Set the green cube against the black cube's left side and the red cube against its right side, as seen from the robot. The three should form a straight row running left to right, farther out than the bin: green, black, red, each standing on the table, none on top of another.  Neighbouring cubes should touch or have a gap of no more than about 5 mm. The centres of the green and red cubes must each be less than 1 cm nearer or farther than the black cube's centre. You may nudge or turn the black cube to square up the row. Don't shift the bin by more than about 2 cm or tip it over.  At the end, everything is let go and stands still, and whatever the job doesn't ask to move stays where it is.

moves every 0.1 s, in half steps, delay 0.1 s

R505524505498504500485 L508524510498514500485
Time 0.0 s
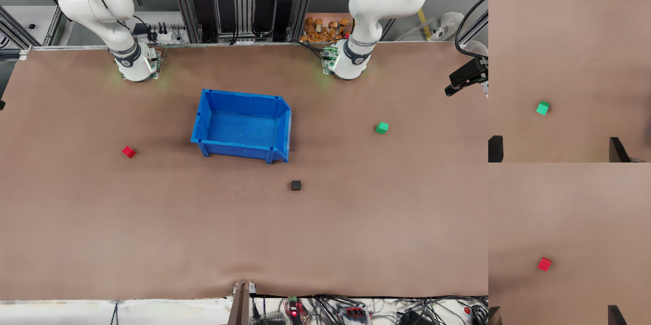C571 R350615322494600505401494514085e361571434 L624616330506600507401507492085e625569443

R510546510496506499485 L517548519496528501485
R519586520494512499486 L528582534491548503486
R526614535492518499500 L539604554489560502500
R533638551490524500500 L544614571487568504500
R540650562488526500500 L544616581487570506500
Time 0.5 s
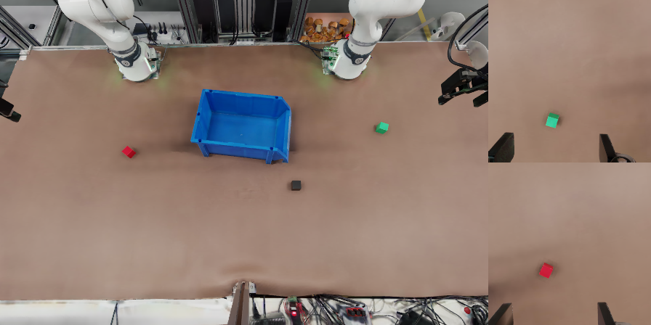C571 R352627321495600504402494519070e361570437 L628628330507600503401506515070e625569448

R540656568486526499500 L540616584486572508500
R538656570486526501500 L534618583488572512500
R534654569486526501500 L528618578487572514500
R533652565485526503500 L525618574487572514500
R529652562485526503500 L522616569489572514500
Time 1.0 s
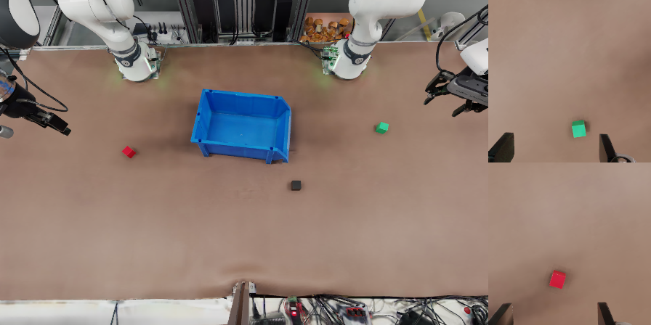C571 R359657329496600499406496534070e361569448 L638651342502600496418504557070e628568464

R528650558487526506500 L520614567489574514500
R528648556487526506500 L519610564491574517500
R529646554487526506500 L520610560491572517500
R528646550487526506500 L518608558491572517500
R526650545487526506500 L518608556491572517500
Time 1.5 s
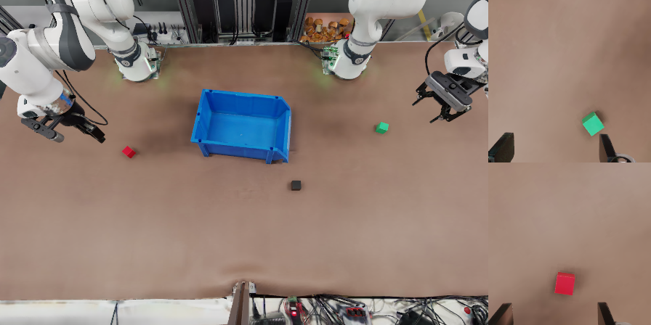C571 R366690339493599492413498550070e362569448 L647676354492600495456501590070e634570470

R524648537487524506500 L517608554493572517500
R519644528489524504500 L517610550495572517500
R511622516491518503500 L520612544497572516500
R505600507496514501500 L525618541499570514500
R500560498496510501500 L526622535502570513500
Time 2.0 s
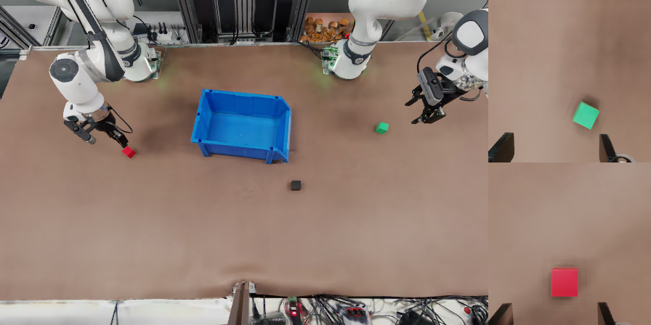C571 R370716345489599488420499560070e363570439 L652697366480598500502500600070e639570465

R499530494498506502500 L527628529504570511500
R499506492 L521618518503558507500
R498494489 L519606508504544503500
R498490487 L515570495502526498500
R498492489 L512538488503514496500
